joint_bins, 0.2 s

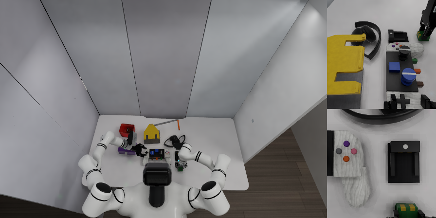R joints 40 99 -135 -87 -130 -81 238, 269 -165 28, -1 0 -100, 2 -100 0, 34. L joints -41 -96 111 42 81 70 -83, 371 100 83, 1 -67 -74, -100 -2 0, 46. Camera -121 -16 1337, 57 -2 -82, -1 -100 1

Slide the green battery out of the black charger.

128 128 128 128 128 128 128 114 128 128 128 128 128 128 128 191
